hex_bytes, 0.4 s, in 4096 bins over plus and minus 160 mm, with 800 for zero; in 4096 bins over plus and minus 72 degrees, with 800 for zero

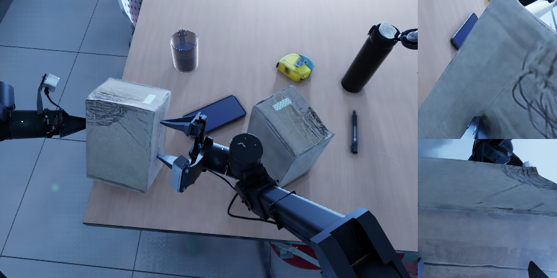R -87 609 312, -94 2 35, 16 -86 48, 84. L -249 599 349, 89 37 27, 45 -80 -40, 0. Camera 758, 1 89 46, 100 -1 0

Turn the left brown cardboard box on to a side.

6F76FD8437EE81CB3008C7C869B8708168077F0FFF
